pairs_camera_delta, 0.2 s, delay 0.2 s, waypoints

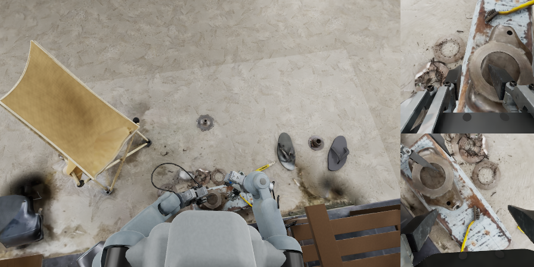R 154 263 1370, -23 23 95, 40 -86 31, 101. L 44 303 1428, 61 -1 79, 40 86 -30, 40. Camera 1561, 1 -33 -94

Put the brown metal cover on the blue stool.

R: position x=+0 y=+0 z=+0 rotation rx=-0.1 ry=-0.1 rz=-0.1 grip=+1 | L: position x=-19 y=-11 z=-57 rotation rx=-0.2 ry=+0.0 rz=+0.3 grip=+33
